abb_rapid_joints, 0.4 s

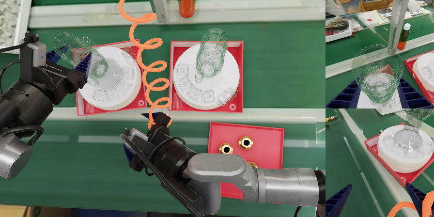R joints -54 -27 79 -106 -10 42 -42, 326 163 119, 40 72 -57, 88 -48 0, 103. L joints -13 60 -1 -118 50 48 76, 507 272 289, 82 -30 -50, -34 -94 0, 60. Camera 306 7 852, 12 10 -99, 2 -99 -10
T_ROB_R: MoveAbsJ [-54.4,-27.1,78.9,-105.5,-9.9,42.1,-42.2], vmax, fine, tool0;
T_ROB_R: g_MoveTo 103.4;
T_ROB_L: MoveAbsJ [-12.7,60.1,-1.5,-118.5,50.3,47.5,75.5], vmax, fine, tool0;
T_ROB_L: g_MoveTo 59.7;

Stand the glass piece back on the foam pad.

T_ROB_L: MoveAbsJ [-12.3,59.6,-2.0,-118.3,49.5,47.2,75.6], vmax, fine, tool0;
T_ROB_L: g_MoveTo 40.0;
